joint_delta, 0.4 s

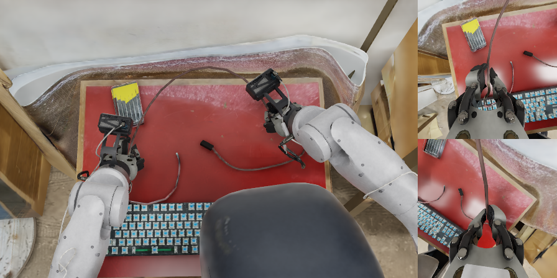R joints -44 -51 46 -106 -42 15 70, 496 -124 170, 51 30 -81, 52 -86 0, 5. L joints 80 -63 -73 -115 63 10 -62, 461 204 130, 66 -18 -73, -26 -96 0, 4. Camera 79 66 1284, 32 -4 -95, -12 -99 0

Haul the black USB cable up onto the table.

R513480450574500493487495 L475492514561503505472496
